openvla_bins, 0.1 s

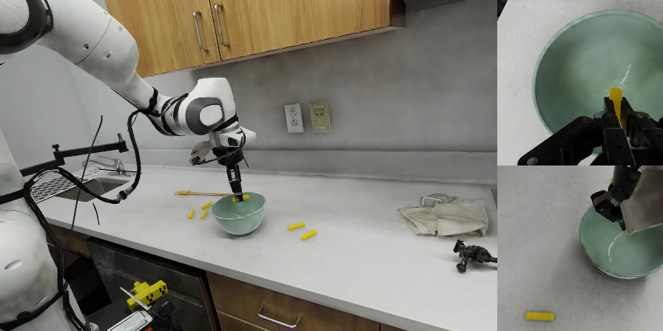R -29 93 860, 18 92 35, -8 -34 94, 11. Camera 467, -17 -93 -32

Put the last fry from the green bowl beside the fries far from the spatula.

128 128 128 128 128 128 1
